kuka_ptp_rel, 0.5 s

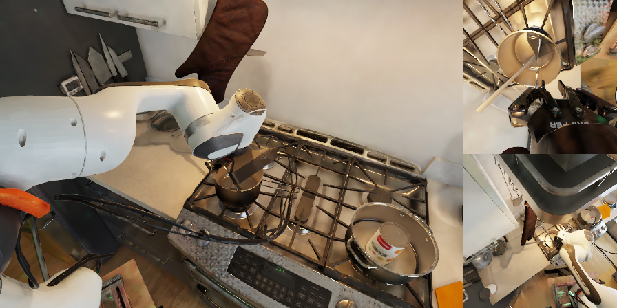R joints -31 -12 44 -125 36 120 -99, 495 221 195, 0 39 -92, -100 -6 -3, 39. Camera 214 -251 788, 40 59 -70, 82 -57 -1

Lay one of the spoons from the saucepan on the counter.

PTP_REL {A1 0.35, A2 6.40, A3 0.60, A4 2.33, A5 7.77, A6 2.12, A7 -2.06}
GRIP(38.5)
